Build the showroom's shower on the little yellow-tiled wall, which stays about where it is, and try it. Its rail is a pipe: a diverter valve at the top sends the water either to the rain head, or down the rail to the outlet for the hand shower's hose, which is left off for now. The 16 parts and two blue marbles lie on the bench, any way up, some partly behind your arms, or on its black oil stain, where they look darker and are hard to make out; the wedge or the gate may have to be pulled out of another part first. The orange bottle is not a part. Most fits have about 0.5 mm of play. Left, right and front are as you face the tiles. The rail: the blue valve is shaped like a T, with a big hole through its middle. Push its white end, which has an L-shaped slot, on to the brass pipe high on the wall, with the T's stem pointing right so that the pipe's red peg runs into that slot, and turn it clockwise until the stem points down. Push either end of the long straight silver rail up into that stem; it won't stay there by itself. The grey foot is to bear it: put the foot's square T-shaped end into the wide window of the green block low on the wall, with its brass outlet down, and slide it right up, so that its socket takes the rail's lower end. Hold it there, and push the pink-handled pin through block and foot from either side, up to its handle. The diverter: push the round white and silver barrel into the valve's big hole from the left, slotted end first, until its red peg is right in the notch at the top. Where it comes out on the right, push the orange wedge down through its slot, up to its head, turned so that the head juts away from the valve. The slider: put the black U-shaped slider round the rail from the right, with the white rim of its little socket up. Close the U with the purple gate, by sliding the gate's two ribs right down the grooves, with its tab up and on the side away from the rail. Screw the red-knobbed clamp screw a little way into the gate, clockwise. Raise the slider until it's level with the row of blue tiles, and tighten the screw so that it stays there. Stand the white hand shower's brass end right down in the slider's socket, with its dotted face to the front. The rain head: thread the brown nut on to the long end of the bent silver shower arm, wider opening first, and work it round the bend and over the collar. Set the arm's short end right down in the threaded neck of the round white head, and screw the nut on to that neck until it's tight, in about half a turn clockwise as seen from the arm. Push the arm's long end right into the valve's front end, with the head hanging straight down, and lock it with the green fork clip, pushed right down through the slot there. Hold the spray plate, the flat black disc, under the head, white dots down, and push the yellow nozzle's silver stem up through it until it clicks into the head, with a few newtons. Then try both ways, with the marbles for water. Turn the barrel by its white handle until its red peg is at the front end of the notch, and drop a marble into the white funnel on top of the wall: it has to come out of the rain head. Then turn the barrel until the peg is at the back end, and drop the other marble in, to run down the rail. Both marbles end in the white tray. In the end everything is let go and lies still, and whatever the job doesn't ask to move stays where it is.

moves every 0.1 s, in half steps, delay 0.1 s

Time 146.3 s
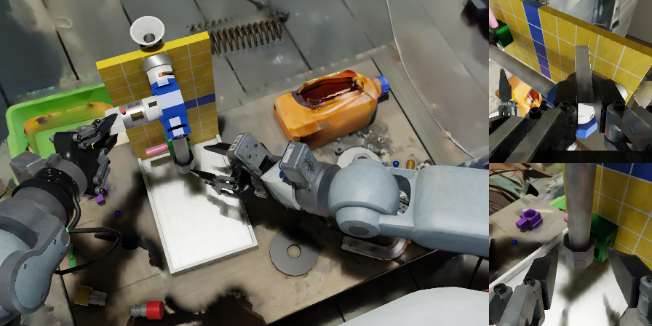C568 R480719343422549539545500589046e626664293 L457675339526551582481420556012e416690208

L525498508499500502490
L525498508
L527500508
L523500507
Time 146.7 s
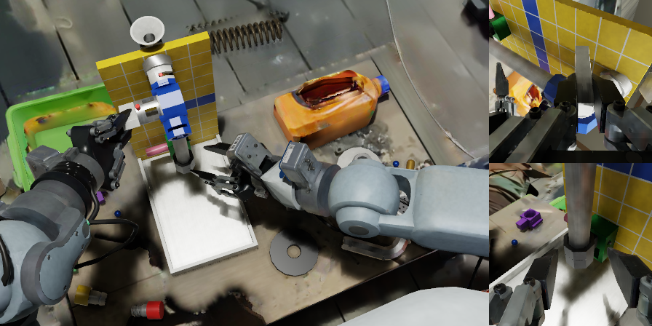C568 R480719343422549539545500589046e626664293 L462675341525552582481420557012e417690212

L519500506
L516500504
L516500504
L516500504
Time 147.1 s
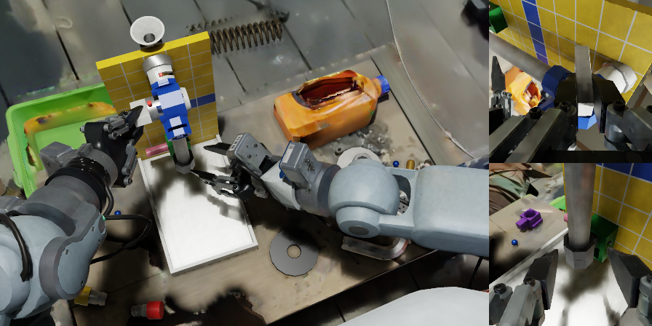C568 R480719343422549539545500589046e626664293 L465675342525552582481420556012e418691214

L514500503
L509500504
L507500503
L504500501
